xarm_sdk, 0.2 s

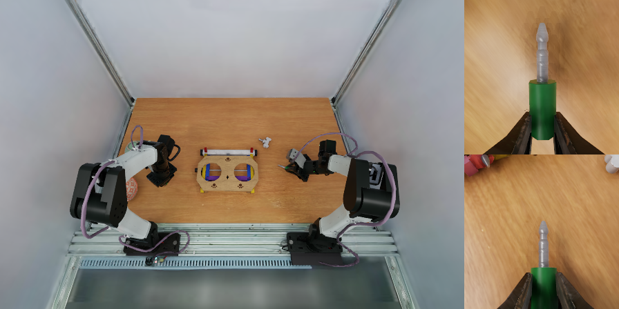R 303 -250 35, 32 61 -73, 90 -44 2, 17. L 236 290 43, -5 15 -99, 79 -60 -13, 17. Camera -107 4 858, 51 0 -86, 0 -100 0
right.set_servo_cartesian([303.2, -250.1, 34.8, 178.2, -43.2, 64.9])
right.set_gripper_position(158)
left.set_servo_cartesian([236.2, 290.4, 42.6, -172.5, -5.2, 52.2])
left.set_gripper_position(156)

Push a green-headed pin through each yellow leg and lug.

right.set_servo_cartesian([245.0, -217.5, 36.4, 180.7, -45.1, 79.6])
right.set_gripper_position(0)
left.set_servo_cartesian([234.5, 284.1, 47.4, -175.0, -2.0, 37.3])
left.set_gripper_position(0)
